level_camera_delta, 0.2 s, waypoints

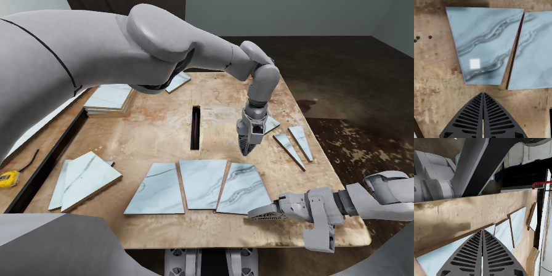R 144 567 167, -70 71 11, -70 -71 5, 0. L 157 564 413, -1 100 -7, -100 0 8, 0. Base. Head 0 48. Camera 635, 0 75 66, 100 0 0

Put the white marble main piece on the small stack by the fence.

R500500499 L500500500500500500500 B500500500
